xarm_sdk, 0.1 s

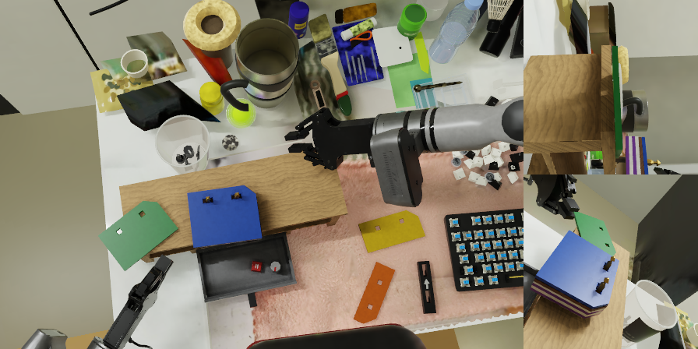R 395 -53 175, 23 79 -57, 79 19 58, 15. L 247 166 126, 78 -62 -1, -1 -3 100, 11. Camera 126 36 989, 27 -4 -96, -14 -99 0
right.set_servo_cartesian([395.1, -53.3, 175.2, 134.4, -35.4, 134.1])
right.set_gripper_position(198)
left.set_servo_cartesian([246.9, 166.4, 126.0, 90.8, -1.5, 51.7])
left.set_gripper_position(146)

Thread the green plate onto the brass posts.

right.set_servo_cartesian([395.0, -53.0, 175.4, 134.4, -35.5, 134.2])
right.set_gripper_position(206)
left.set_servo_cartesian([244.8, 182.6, 114.8, 90.3, 0.2, 64.0])
left.set_gripper_position(139)
